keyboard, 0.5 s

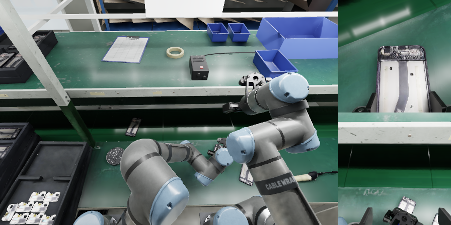R 282 528 476, -4 85 52, 100 2 3, 88. L 299 939 477, 20 87 45, 92 0 -40, 74. Camera 975, 0 75 66, 100 0 0

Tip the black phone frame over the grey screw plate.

L> f1 x12
